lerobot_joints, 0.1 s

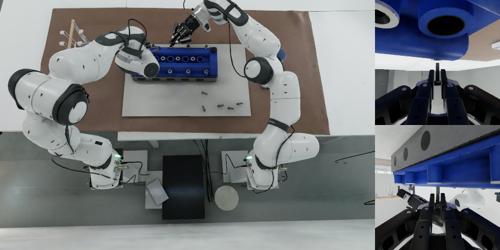R joints 0 68 42 -47 27 92 74, 586 61 125, -56 74 -37, -80 -61 0, 12. L joints -13 0 -19 -137 93 137 51, 575 259 128, 77 38 -51, -44 90 1, 12. Camera -181 -22 1149, 29 0 -96, 0 -100 0
{"right_j1.pos": -0.1, "right_j2.pos": 68.0, "right_j3.pos": 41.8, "right_j4.pos": -47.2, "right_j5.pos": 27.1, "right_j6.pos": 91.7, "right_j7.pos": 73.6, "right_grip.pos": 14, "left_j1.pos": -12.6, "left_j2.pos": 0.0, "left_j3.pos": -18.7, "left_j4.pos": -136.7, "left_j5.pos": 92.7, "left_j6.pos": 137.0, "left_j7.pos": 50.9, "left_grip.pos": 14}

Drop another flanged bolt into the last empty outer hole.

{"right_j1.pos": 0.5, "right_j2.pos": 69.8, "right_j3.pos": 41.7, "right_j4.pos": -45.7, "right_j5.pos": 27.1, "right_j6.pos": 92.0, "right_j7.pos": 72.7, "right_grip.pos": 0, "left_j1.pos": -12.8, "left_j2.pos": 1.2, "left_j3.pos": -18.8, "left_j4.pos": -136.5, "left_j5.pos": 93.8, "left_j6.pos": 136.1, "left_j7.pos": 48.9, "left_grip.pos": 0}
